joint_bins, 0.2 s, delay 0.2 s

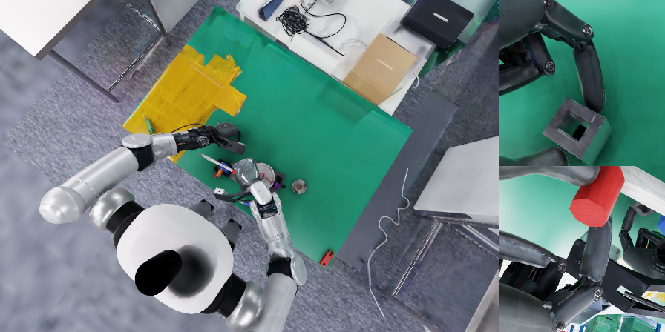R joints -39 -11 60 -84 54 22 -9, 343 35 154, 9 31 -95, 57 76 30, 18, tips 70 131 57, 54 126 141, 33 96 74, 11 104 76, -12 113 68. L joints -44 11 -65 -42 -6 -4 9, 460 136 21, -11 -41 -91, -97 24 0, 28, tips 47 -127 88, 4 -134 148, -10 -96 73, -31 -98 75, -50 -97 68. Camera 291 -68 1117, 11 7 -99, 59 -80 1

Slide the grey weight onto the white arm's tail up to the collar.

128 128 128 128 128 128 128 22 128 128 128 128 128 128 128 128 128 128 128 128 128 128 128 128 128 128 128 128 128 128 40 128 128 128 128 128 128 128 128 128 128 128 128 128 128 128
